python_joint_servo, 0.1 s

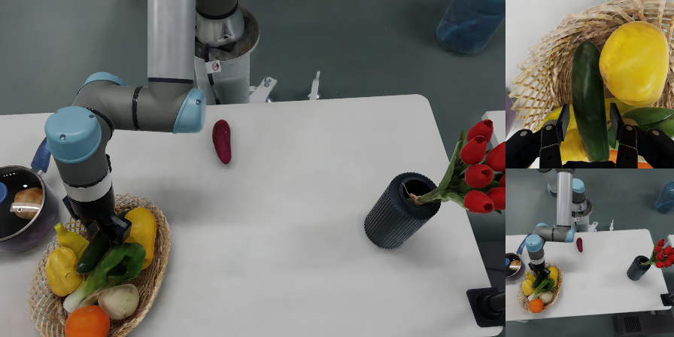R joints 110 -118 -100 -38 84 203, 679 81 67, 26 -2 -97, 7 100 0, 54. Camera 796 459 858, -43 -19 -88, -41 91 1
arm.servo_j([1.926, -2.058, -1.752, -0.662, 1.470, 3.544])
arm.gripper.move(0.054)

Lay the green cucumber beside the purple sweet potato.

arm.servo_j([1.924, -2.085, -1.752, -0.637, 1.473, 3.539])
